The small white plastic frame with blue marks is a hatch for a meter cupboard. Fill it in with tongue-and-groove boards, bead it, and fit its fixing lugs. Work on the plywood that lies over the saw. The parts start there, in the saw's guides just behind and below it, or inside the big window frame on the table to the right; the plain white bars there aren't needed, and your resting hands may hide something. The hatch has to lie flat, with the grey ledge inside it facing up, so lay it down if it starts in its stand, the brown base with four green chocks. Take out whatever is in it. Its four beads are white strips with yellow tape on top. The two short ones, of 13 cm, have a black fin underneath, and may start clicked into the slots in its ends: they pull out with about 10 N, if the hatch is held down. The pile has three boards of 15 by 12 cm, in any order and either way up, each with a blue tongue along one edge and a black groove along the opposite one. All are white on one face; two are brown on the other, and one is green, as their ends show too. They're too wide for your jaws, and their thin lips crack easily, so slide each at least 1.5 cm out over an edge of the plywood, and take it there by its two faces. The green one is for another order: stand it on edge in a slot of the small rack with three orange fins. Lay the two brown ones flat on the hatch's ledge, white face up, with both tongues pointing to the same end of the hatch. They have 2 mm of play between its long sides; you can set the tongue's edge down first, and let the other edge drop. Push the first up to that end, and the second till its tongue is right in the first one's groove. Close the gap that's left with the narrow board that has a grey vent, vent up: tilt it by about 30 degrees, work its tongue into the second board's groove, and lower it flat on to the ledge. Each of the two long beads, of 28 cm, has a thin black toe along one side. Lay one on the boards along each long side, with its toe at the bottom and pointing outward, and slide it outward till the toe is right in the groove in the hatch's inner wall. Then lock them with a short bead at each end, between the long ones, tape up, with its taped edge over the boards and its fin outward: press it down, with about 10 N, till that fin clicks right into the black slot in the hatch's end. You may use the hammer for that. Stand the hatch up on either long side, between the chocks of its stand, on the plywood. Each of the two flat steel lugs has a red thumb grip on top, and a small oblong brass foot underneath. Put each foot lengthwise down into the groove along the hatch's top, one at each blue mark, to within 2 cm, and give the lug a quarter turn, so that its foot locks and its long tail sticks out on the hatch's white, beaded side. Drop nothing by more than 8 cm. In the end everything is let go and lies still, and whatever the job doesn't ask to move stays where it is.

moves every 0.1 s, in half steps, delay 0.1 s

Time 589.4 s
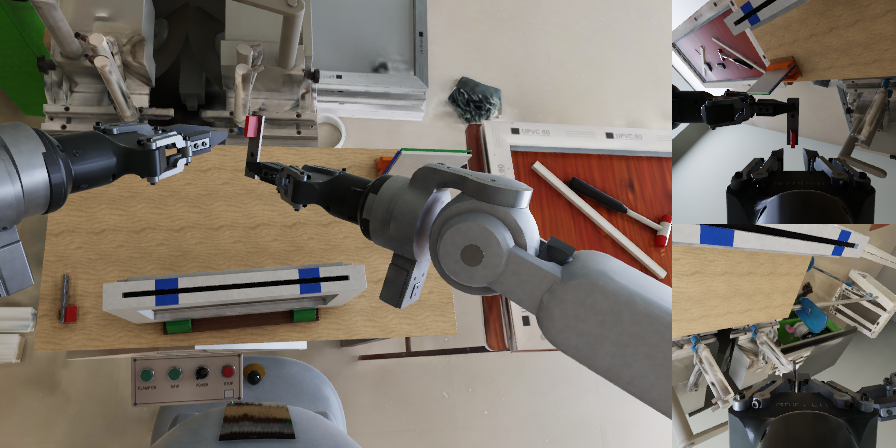C572 R499649309428555542432436466003e621579225 L491633311568555548427554541024e367614224

L504502496
L502502496
L502502496
L502502498
L504502498
L504502498
L502502498
L502502498
L502502498
L502502498
L502502498
L516514507
L527524517
L527530517
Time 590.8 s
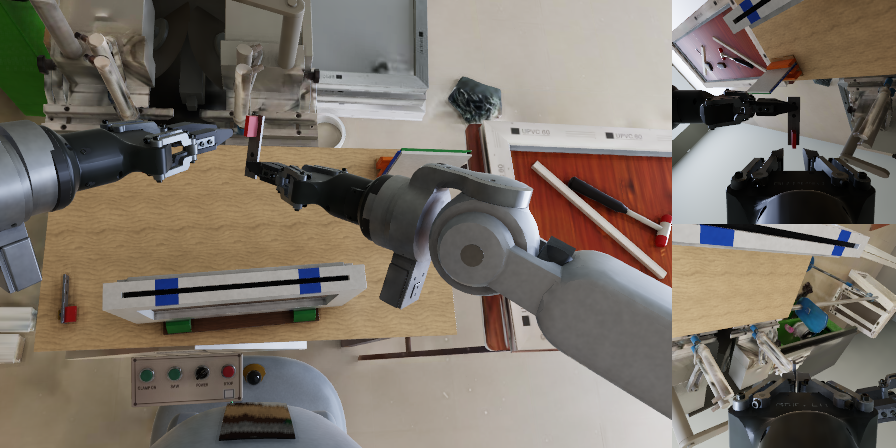C572 R499649309428555542432436466003e621579225 L493633312569555548427554542024e367613225

L521524515
L517520511
L510514508
L508512508
